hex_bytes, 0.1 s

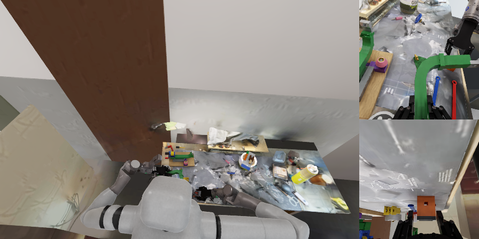R 146 1155 324, -69 70 18, -25 1 -97, 40. L -42 1088 442, 89 45 2, 11 -18 -98, 20. Camera 1193, 2 76 65, 100 -2 0

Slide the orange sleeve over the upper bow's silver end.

8057FE8037FF81A8048FD800800800800800800E70
